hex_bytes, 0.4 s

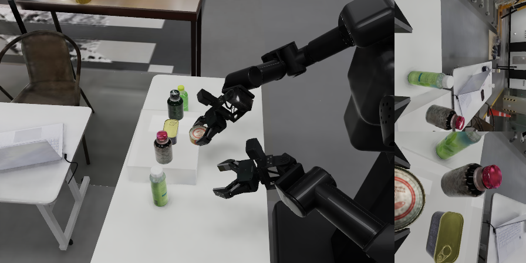R 1 887 878, -69 72 -9, -13 0 99, 78. L 60 807 613, -90 40 16, 18 0 98, 84. Camera 1050, 0 70 71, 100 0 0

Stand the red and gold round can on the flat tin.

9969708E87B17F483AA8E80080080080080080036C
